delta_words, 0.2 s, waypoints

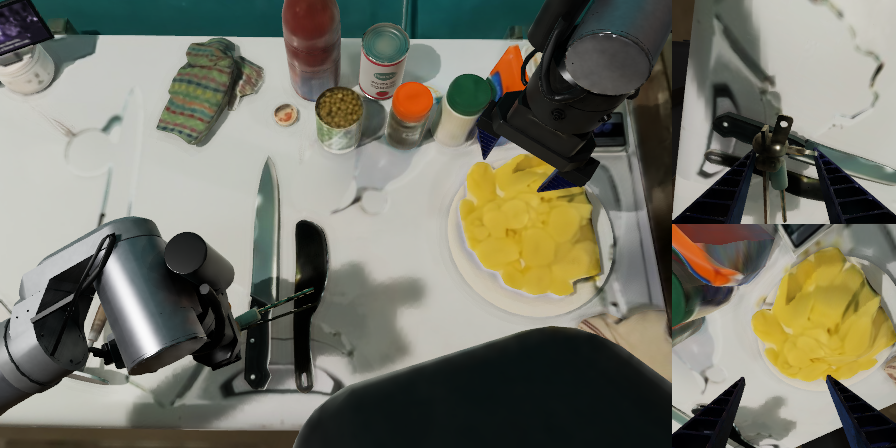R 241 646 275, 0 100 -1, 82 -1 -57, 82. L -149 713 80, 1 100 0, -39 0 92, 59. Camera 788, 0 96 29, 100 0 0

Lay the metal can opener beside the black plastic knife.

R away 1 tipaway 0 open 1 L right 60 away 10 cw 36 tipleft 1 close 41
